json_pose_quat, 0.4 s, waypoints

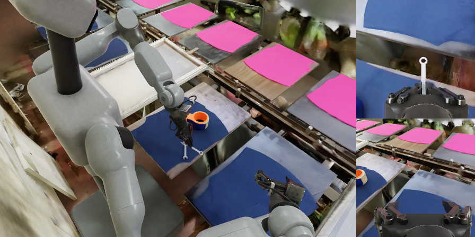R 409 -560 248, 70 42 -58, 50 -86 -2, 89. L 347 -207 92, 11 -40 -91, -97 -25 0, 9. Camera -112 -634 997, 44 50 -75, 76 -66 1
{"right": {"position": [0.409, -0.560, 0.248], "rotation": [0.130, -0.859, -0.227, -0.440], "gripper": 0.089}, "left": {"position": [0.347, -0.207, 0.092], "rotation": [0.127, 0.774, -0.597, 0.169], "gripper": 0.009}}

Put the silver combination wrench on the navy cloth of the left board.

{"left": {"position": [0.350, -0.059, 0.102], "rotation": [0.124, 0.789, -0.577, 0.171], "gripper": 0.000}}
